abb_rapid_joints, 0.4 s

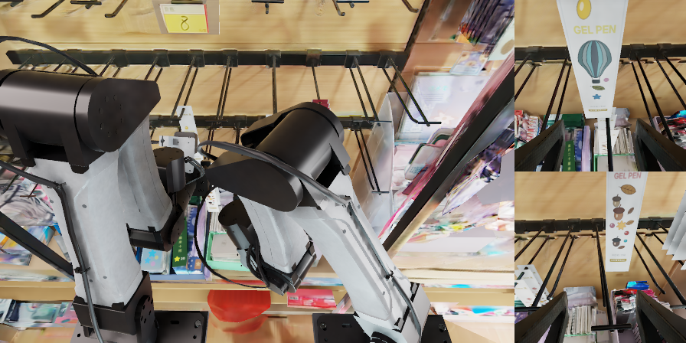R joints 55 131 23 82 54 22, 297 1 503, 97 -3 -26, -3 -100 1, 60. L joints -8 112 11 76 -7 -3, 351 159 522, 91 -2 -42, -2 -100 0, 62. Camera -82 -1 1051, 61 2 -79, 2 -100 -1
T_ROB_R: MoveAbsJ [55.3,131.0,22.6,81.7,54.5,21.9], vmax, fine, tool0;
T_ROB_R: g_MoveTo 60.5;
T_ROB_L: MoveAbsJ [-8.5,112.2,11.4,75.9,-6.6,-3.0], vmax, fine, tool0;
T_ROB_L: g_MoveTo 61.7;

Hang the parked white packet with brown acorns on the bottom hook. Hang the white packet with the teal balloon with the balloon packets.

T_ROB_R: MoveAbsJ [43.7,126.0,21.4,82.1,41.7,14.9], vmax, fine, tool0;
T_ROB_R: g_MoveTo 61.8;
T_ROB_L: MoveAbsJ [-8.2,117.2,15.5,77.4,-7.2,-3.3], vmax, fine, tool0;
T_ROB_L: g_MoveTo 62.2;
